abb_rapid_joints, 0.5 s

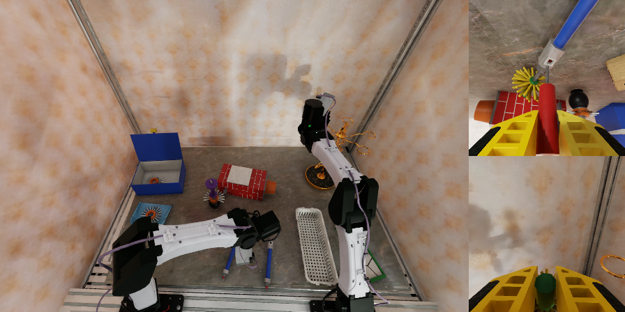R joints 9 131 126 -1 44 8, 645 -312 343, 82 -57 -8, -57 -82 -5, 16. L joints -61 101 76 -57 -29 107, 220 24 118, 49 9 -87, -17 98 1, 15. Camera -86 24 823, 69 3 -72, 4 -100 -1
T_ROB_R: MoveAbsJ [9.3,130.9,126.0,-1.3,43.9,7.7], vmax, fine, tool0;
T_ROB_R: g_MoveTo 15.6;
T_ROB_L: MoveAbsJ [-61.2,100.8,75.6,-56.7,-28.7,107.4], vmax, fine, tool0;
T_ROB_L: g_MoveTo 15.3;

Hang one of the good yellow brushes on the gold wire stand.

T_ROB_R: g_MoveTo 33.8;
T_ROB_L: g_MoveTo 0.0;
